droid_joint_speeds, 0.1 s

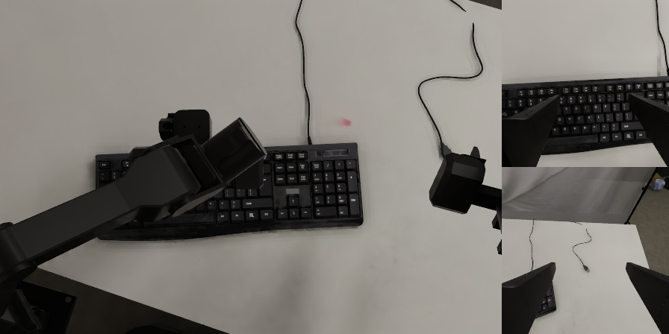R joints -1 70 75 -45 1 0, 352 -299 302, 75 -2 -66, -2 -100 1, 86. L joints -42 101 72 -46 -19 -55, 315 84 98, 41 8 -91, 26 -96 4, 86. Camera 124 -41 956, 22 6 -97, 25 -97 0

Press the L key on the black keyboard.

[0.00, 0.00, 0.00, 0.00, 0.00, 0.00, 0.00, -0.36, 0.21, -0.08, 0.02, -0.14, -0.45, 0.00]
